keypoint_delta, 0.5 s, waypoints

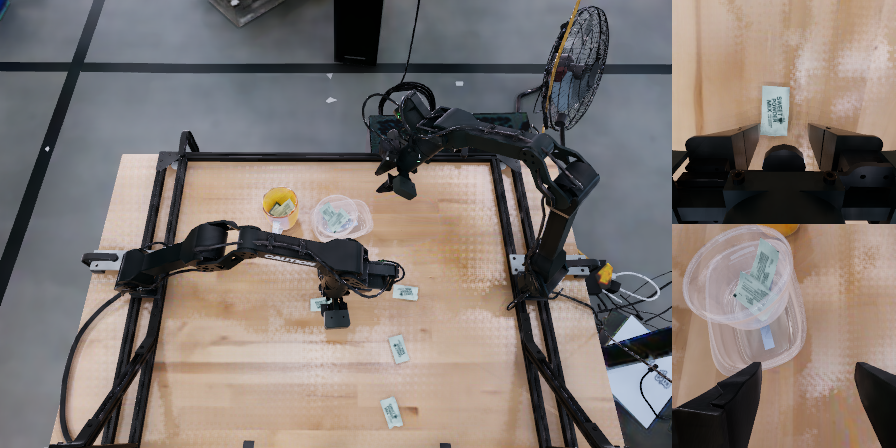R 107 913 537, -61 78 -13, -2 16 99, 49. L -17 1008 278, -16 99 -1, -9 0 100, 49. Camera 1039, 0 91 42, 100 0 0

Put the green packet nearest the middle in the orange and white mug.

R500500500500499496500500505 L502507491497499504495499495
